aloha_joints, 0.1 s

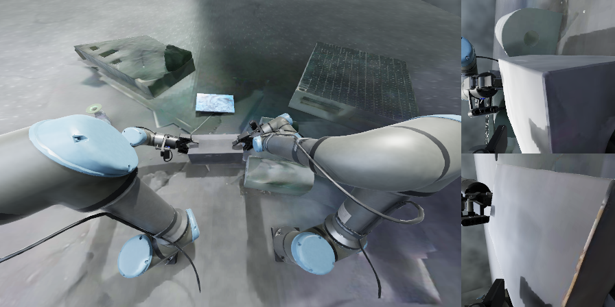R joints -74 -116 -114 -51 156 -6, 471 -52 139, -30 86 -42, 6 -42 -90, 88. L joints -61 -109 -116 -99 34 232, 480 166 137, -2 -94 -35, -12 35 -93, 87. Camera 92 -11 775, 47 -2 -88, -1 -100 1
[-1.066, -1.899, -2.020, -1.725, 0.600, 4.045, 0.99, -1.298, -2.026, -1.984, -0.882, 2.720, -0.104, 1.00]

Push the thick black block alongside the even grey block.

[-1.068, -1.898, -2.016, -1.727, 0.597, 4.043, 1.00, -1.295, -2.026, -1.981, -0.887, 2.723, -0.104, 1.00]
